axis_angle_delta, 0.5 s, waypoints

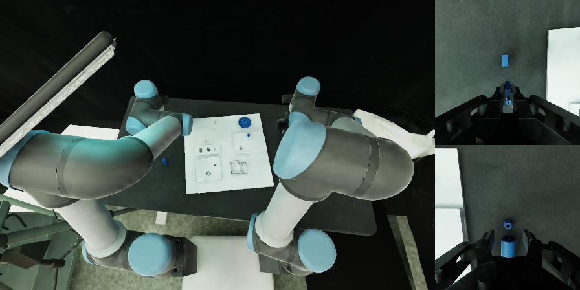R 509 -284 79, -1 0 -100, 7 -100 0, 46. L 525 289 71, 0 0 -100, -2 -100 0, 9. Camera -37 35 1001, 46 1 -89, -2 -100 -2

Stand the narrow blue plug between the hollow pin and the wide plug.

right position: 7.5 16.8 -0.9; rotation: -0.84 -0.53 -0.05 0.1; gripper: 4.7
left position: -0.3 0.1 -0.3; rotation: 0.30 0.95 -0.06 0.4; gripper: 0.0
